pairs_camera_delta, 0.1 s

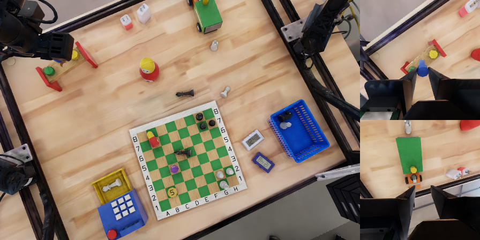R 54 -383 616, -17 14 98, -96 21 -20, 31. L -338 -168 593, 0 5 100, 99 11 -1, 24. Camera 704, 0 -11 -99

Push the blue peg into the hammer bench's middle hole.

R: position x=+2 y=-4 z=+5 rotation rx=+1.0 ry=+3.1 rz=-2.8 grip=+1 | L: position x=+0 y=+0 z=+4 rotation rx=-3.8 ry=-0.5 rz=+0.5 grip=-14
